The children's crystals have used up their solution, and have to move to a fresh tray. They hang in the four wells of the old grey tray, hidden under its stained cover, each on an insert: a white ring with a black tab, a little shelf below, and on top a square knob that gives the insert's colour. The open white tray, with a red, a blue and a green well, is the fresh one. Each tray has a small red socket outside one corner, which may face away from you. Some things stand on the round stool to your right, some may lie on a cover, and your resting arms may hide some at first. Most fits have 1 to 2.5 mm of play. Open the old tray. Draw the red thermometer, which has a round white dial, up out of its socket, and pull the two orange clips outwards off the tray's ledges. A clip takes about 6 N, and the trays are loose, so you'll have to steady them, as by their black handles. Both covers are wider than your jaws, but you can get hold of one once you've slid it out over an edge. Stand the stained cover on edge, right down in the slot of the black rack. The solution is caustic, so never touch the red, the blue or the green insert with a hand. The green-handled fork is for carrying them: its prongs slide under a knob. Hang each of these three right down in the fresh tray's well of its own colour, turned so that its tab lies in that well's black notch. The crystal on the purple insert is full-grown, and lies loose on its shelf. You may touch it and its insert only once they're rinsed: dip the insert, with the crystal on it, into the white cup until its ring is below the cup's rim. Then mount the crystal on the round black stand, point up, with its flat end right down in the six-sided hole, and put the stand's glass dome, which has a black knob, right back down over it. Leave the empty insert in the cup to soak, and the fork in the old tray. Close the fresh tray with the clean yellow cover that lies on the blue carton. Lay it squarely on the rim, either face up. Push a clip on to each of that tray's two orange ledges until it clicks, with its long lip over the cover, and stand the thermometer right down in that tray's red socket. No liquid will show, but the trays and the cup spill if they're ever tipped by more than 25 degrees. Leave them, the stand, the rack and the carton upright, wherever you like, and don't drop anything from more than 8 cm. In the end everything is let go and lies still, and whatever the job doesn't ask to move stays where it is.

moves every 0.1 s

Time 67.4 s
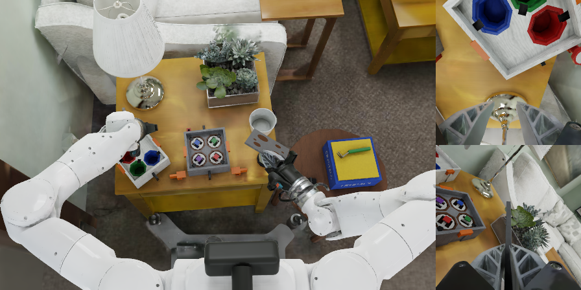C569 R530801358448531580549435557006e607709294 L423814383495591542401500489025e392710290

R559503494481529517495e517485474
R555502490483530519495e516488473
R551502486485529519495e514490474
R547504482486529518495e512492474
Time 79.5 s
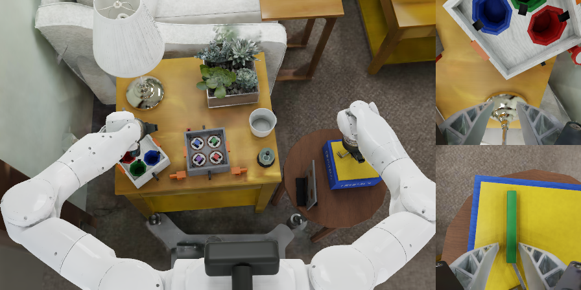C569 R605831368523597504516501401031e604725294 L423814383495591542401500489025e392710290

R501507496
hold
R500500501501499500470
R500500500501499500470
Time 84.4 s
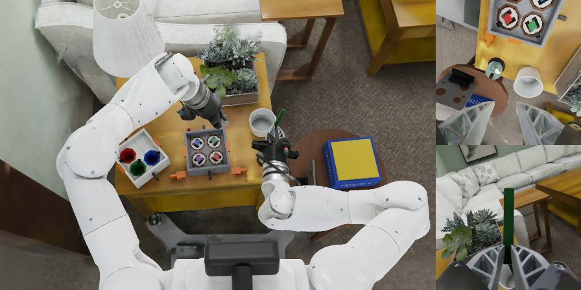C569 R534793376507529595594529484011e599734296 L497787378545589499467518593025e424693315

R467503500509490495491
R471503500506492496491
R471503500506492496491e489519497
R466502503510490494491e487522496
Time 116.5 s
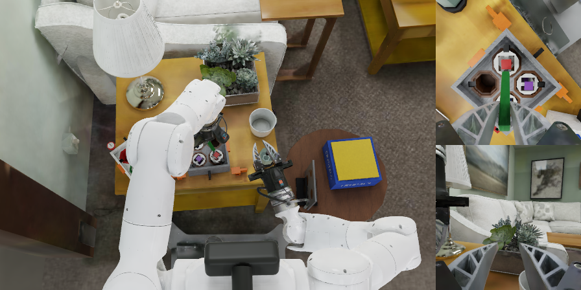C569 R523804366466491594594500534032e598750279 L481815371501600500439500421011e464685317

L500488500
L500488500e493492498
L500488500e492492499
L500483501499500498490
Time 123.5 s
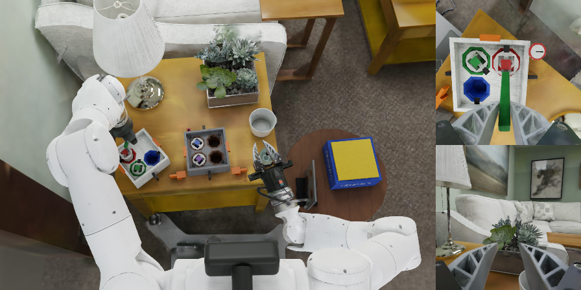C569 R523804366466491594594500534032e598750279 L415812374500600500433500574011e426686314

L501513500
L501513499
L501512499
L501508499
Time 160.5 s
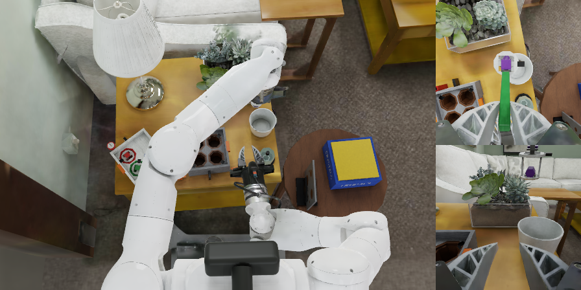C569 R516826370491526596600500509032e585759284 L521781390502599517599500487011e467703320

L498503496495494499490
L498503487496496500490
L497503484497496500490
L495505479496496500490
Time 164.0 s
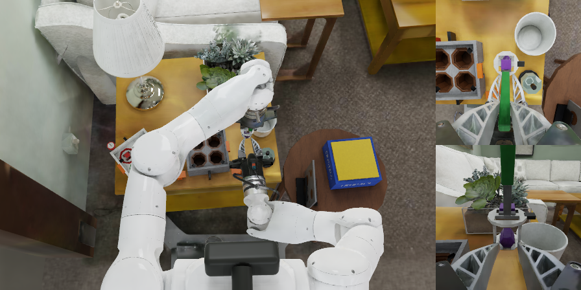C569 R516827378493524597600501507028e581759286 L516797373500600501600500509011e457716321

R498499508
R498499507
R498499505
R499499504
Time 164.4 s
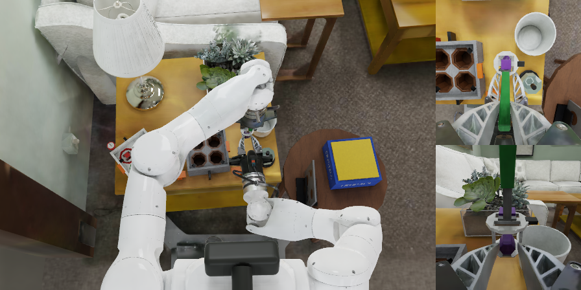C569 R516826380493524597600501507028e580759287 L516797373500600501600500509011e457716321

R498500504
R499500506
R498500505
R499499503
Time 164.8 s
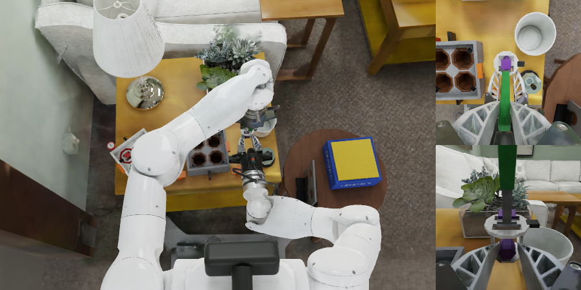C569 R516826382493524597600501507028e580759288 L516797373500600501600500509011e457716321

hold
R499500500501500500495
R499500499501500500495
R499500499500500500490
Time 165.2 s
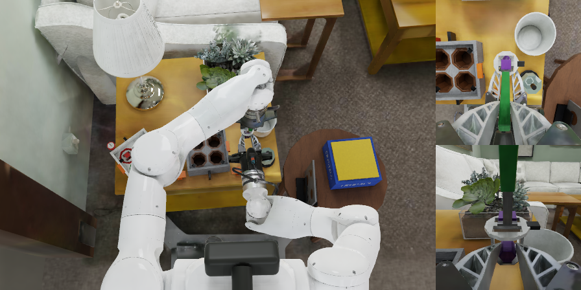C569 R516826382493523597600501507024e579759288 L516797373500600501600500509011e457716321

R499501499500499500490
R499500499500499500490
R499500499500500500495
R499500499500500500495
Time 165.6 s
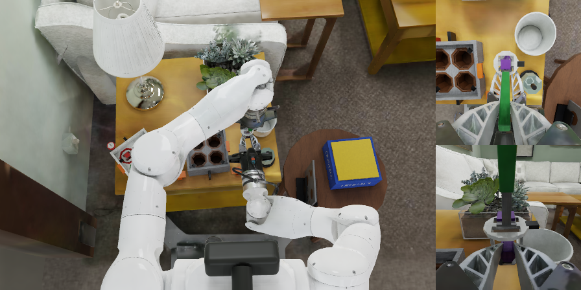C569 R516826382494523597600500507019e580759288 L516797373500600501600500509011e457716321

R498501499500499500491
R499501499500499500495
R499501499500500500492
R500500499500500500495
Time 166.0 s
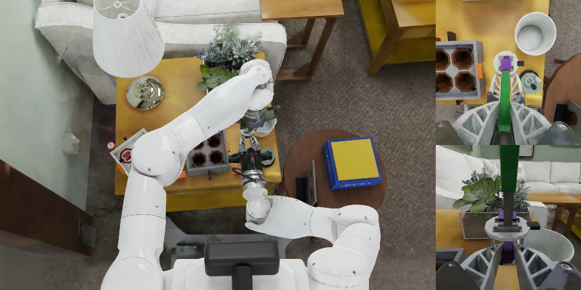C569 R516826382493523597600500507018e579759288 L516797373500600501600500509011e457716321

R499500499500500500495
R499500499500499500495
R499501499500499500505
R499501499
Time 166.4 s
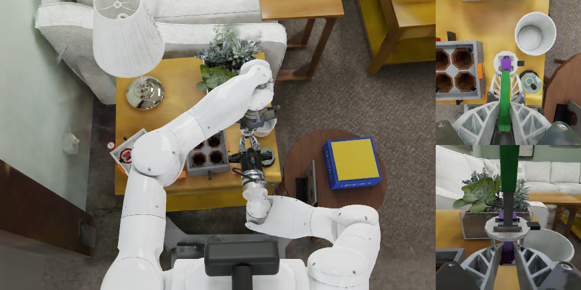C569 R516826382493523597600500507018e579759288 L516797373500600501600500508011e457716321

R499500498
R499500498
R499501499
R500501499
hold
R499498499
R499495499
R499496499
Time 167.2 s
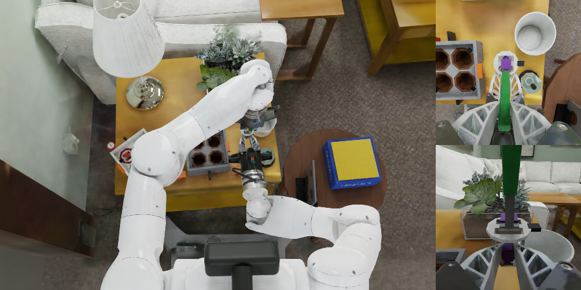C569 R515826382493523597600500507018e580759288 L516797373500600501600500509011e457716321

R500498499
R501499492
R501500486
R500502481
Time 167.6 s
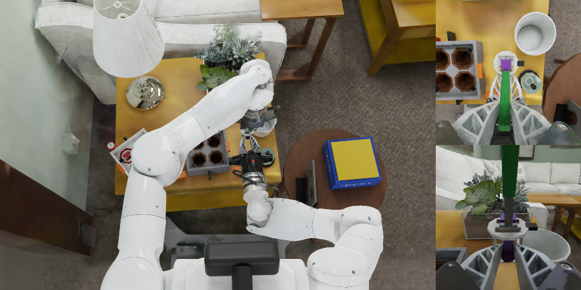C569 R516825379493523597600500507018e581759287 L516797373500600501600500509011e457716321

R501502481
R500502487
R500502489
R500501490
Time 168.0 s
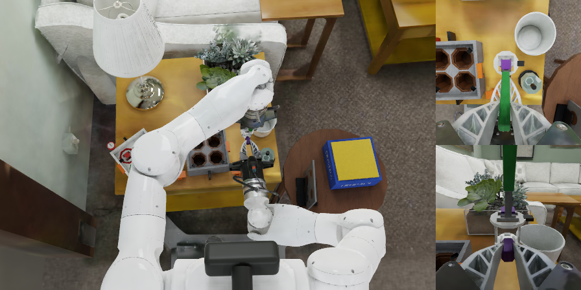C569 R516825374493523597600500507018e582759285 L516797373500600501600500509011e457716321

R500501489
R500501491
R500501492
R500501492
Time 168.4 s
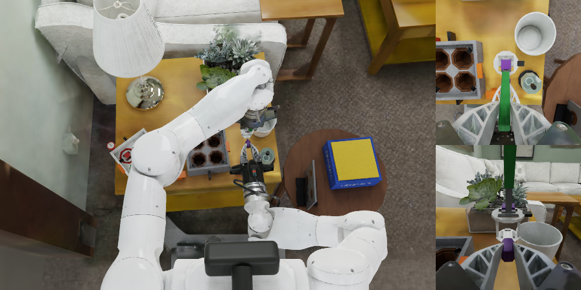C569 R516825372493523597600500507018e583759284 L516797373500600501600500509011e457716321

R500501492
R500501492
R500501495
R499501497
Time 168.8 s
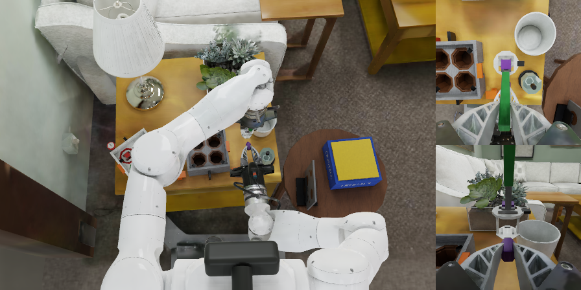C569 R517825370493523597600500507018e584759284 L516797373500600501600500509011e457716321

hold
hold
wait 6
L508500509505506499490
L516501517510512499490
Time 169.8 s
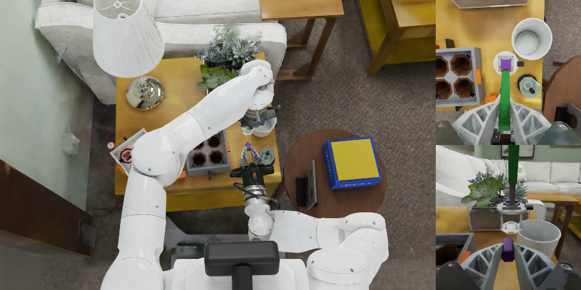C569 R516825369493523597600500507018e584759284 L517797375500600505600499506011e457715321

L513501509506509500490
L511502507505509500490
L511502512507510499490
L511502509506508499490
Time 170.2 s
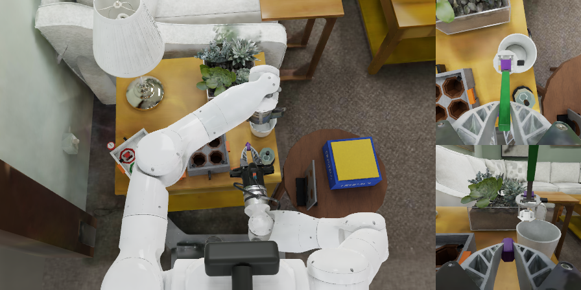C569 R516825369493523597600500507018e584759284 L522797381503599516599499490011e459715321

L509504506505507499490
L508505506505507500490
L506506504504506500490e501496500
L505505501502504500490e501496500
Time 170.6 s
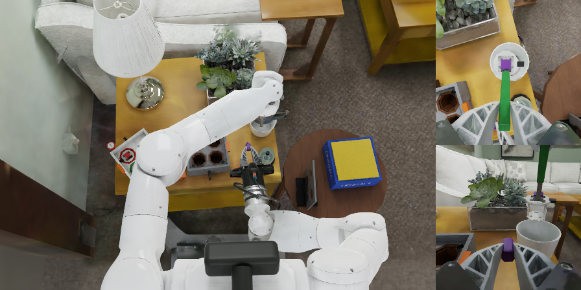C569 R516825369493523597600500507018e584759284 L525799384505598521598499482011e459715321

L502504503503504500490
L503505503503505500490
L502507502503505500490
L503508501502504500490
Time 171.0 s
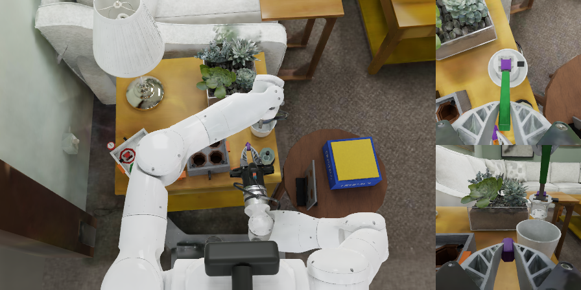C569 R516825369493523597600500507018e584759284 L526800386507596526597500475011e458715321

L501506499
L500504498
L500502498
L500502498
L500502499
L500502499
L500502499
L500502499
L500502499
L500502499
L500502499
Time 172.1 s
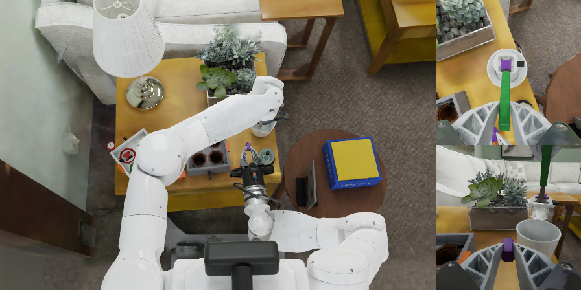C569 R516825369493523597600500507018e584759284 L527801386507596526596500474011e458715321

hold
hold
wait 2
L501509500
L500518500
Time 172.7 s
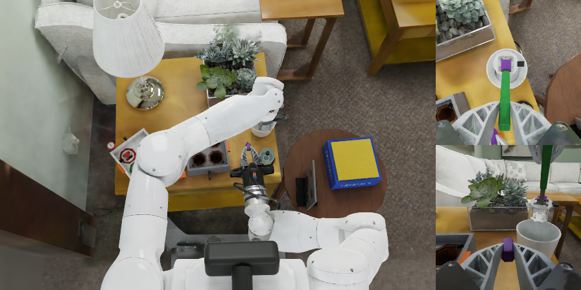C569 R516825369493523597600500507018e584759284 L527803386507596527596500473011e459716321

L500524498
L500525498
L500524498
L499524499
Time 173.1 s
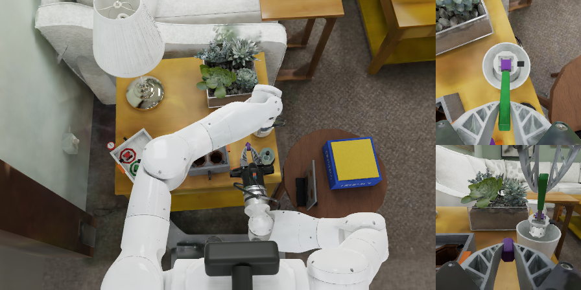C569 R516825369493523597600500507018e584759284 L527813385507596527596500473011e461721320

L500524499
L500524499
L500515498e504501499
L499513499e504500499
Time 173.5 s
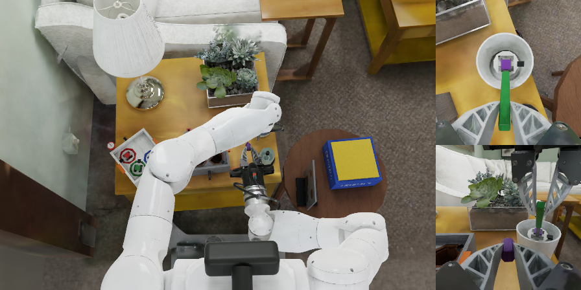C569 R516825369493523597600500507018e584759284 L527821385507596526596500474011e463724319

L499511502
L499508502
L500508499
L500508500
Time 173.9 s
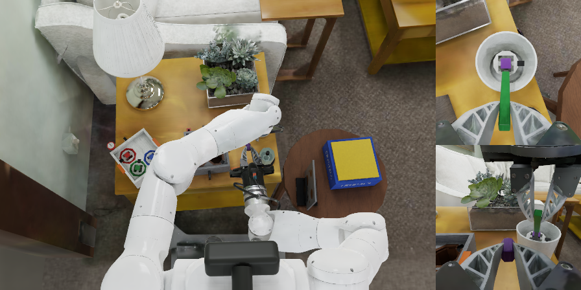C569 R516825369493523597600500507018e584759284 L527824385507596526596500474011e464725318

L500506499
L500503499
L499503498
L498503495
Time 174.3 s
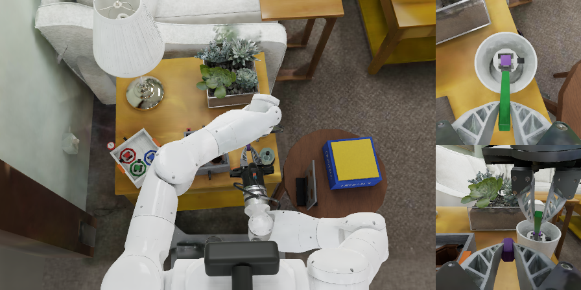C569 R516825369493523597600500507018e584759284 L527824386507596527596500474011e465725318

L498503492
L498503492
L497502493
L497501493
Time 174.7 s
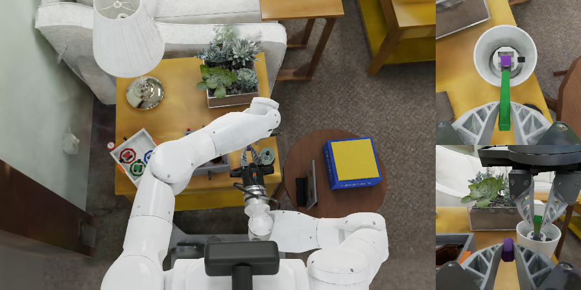C569 R516825369493523597600500507018e584759284 L526825383507596526596500474011e463725319

L498501494
L499500497
hold
hold
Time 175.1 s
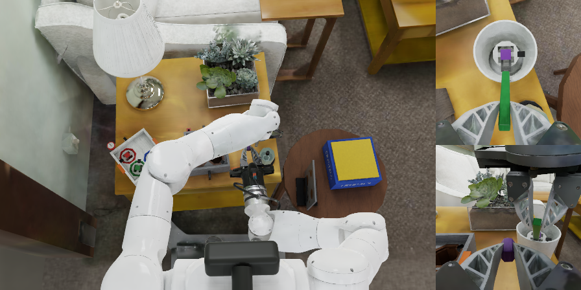C569 R516825369493523597600500507018e584759284 L526826382507596526596500473011e461725319

hold
L499498500
L499498499
L500497499
L500496498
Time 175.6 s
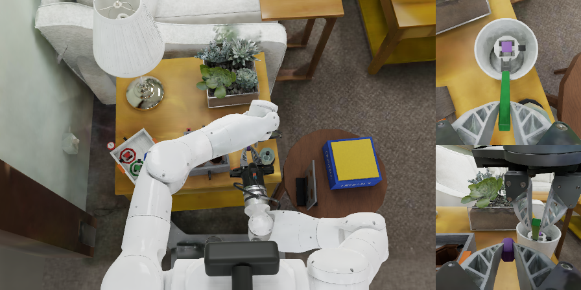C569 R516825369493523597600500507018e584759284 L525825381507596526596500474011e460725319

L500492499
L500489500
L501478501
L501469502
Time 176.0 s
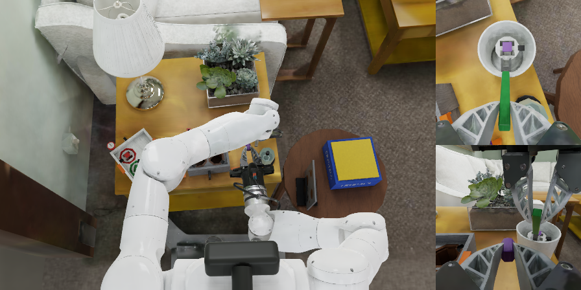C569 R516825369493523597600500507018e584759284 L525821380506596526597500474011e458723320

L491472500505499498490
L480481495509499498490
L469494489510499498490
L467502487511499497490
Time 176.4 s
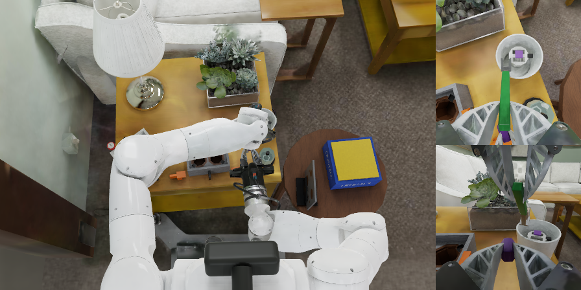C569 R516825369493523597600500507018e584759284 L519813379509593536597500476011e444719321

L465507485511498498490
L479506487505499499490e476497496
L480506486505499499490e478496495
L472502491510498498490
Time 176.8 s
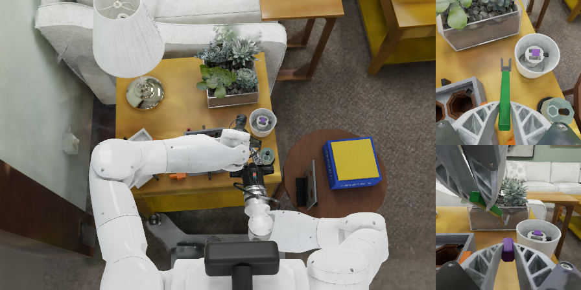C569 R516825369493523597600500507018e584759284 L507815375510586550598501480011e430719317

L464508485511498498490
L478507488506499499490
L479508486505499499490
L473504489509498498490
